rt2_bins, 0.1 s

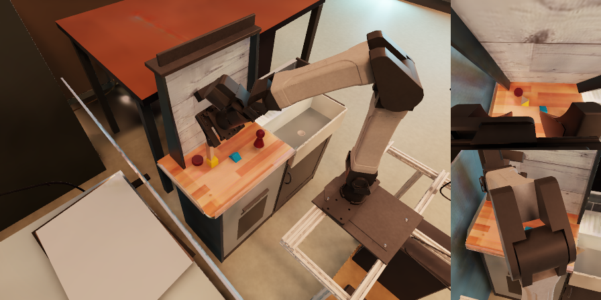R 363 183 148, 67 4 -74, 5 -100 -1, 62. Camera -52 532 735, 48 -43 -76, -67 -74 0

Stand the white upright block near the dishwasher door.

0 128 128 124 126 129 128 39
